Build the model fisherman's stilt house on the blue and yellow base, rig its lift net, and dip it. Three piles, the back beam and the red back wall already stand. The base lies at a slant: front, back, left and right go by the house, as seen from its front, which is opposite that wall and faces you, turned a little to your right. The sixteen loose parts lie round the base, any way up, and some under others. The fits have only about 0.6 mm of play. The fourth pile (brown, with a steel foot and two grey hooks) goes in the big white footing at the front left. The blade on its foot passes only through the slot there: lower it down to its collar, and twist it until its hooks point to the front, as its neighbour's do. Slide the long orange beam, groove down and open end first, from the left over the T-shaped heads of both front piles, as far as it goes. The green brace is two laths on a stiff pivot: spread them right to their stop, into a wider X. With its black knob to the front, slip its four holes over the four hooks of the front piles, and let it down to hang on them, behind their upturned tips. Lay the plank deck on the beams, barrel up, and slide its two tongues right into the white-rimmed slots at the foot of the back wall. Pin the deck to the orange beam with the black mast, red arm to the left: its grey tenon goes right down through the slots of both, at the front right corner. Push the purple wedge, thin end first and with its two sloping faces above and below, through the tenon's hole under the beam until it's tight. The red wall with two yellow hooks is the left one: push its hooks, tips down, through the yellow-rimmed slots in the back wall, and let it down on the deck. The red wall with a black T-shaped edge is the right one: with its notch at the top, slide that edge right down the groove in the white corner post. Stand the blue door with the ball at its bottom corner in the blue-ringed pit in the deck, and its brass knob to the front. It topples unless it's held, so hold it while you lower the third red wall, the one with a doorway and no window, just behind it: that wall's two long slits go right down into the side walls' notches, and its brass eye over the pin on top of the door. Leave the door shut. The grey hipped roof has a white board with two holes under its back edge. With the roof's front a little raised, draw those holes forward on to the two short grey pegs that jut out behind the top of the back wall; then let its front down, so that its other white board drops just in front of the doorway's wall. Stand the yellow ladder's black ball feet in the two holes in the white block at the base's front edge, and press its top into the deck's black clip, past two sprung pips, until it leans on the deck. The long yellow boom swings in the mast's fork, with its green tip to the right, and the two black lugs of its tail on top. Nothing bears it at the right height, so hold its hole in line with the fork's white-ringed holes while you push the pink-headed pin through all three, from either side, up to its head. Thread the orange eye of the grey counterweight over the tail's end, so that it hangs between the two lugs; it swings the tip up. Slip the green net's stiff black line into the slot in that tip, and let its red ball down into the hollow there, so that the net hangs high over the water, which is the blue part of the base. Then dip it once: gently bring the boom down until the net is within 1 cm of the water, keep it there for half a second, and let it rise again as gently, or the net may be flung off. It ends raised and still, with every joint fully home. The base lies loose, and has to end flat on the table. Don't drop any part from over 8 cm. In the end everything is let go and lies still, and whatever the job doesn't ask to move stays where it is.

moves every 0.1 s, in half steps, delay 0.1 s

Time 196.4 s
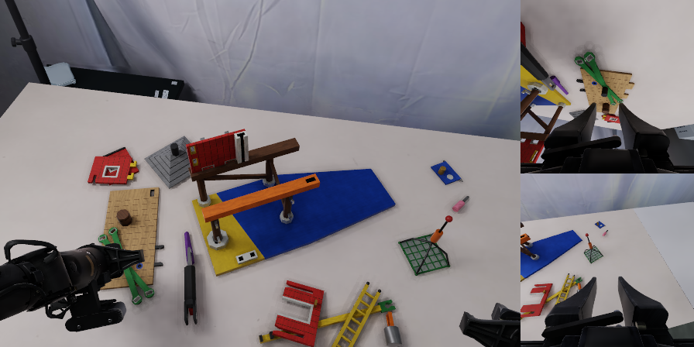C552 R584633293525569567594500465035 L433667326499586551402509483037

L501514508499510506500
L499516508501506504500
L499516508
L497516509500502502500
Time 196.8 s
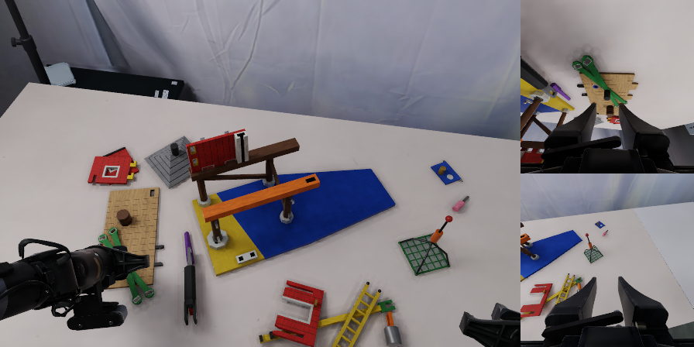C552 R584633293525569567594500465035 L435669327500586550400505491037

L495516509
L495512507
L494506503
L496504501
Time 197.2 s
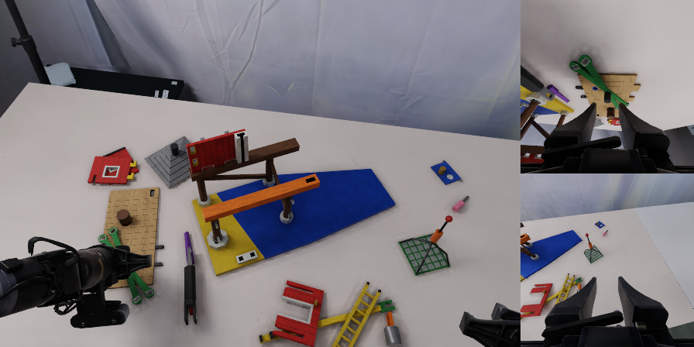C552 R584633293525569567594500465035 L435672329500586551400504492037

L496502499
L496502499
L496502499
L496502499
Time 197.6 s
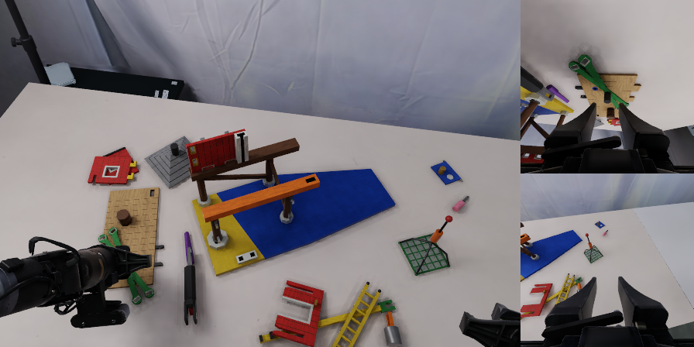C552 R584633293525569567594500465035 L435672329500586551400504492037

hold
hold
hold
hold
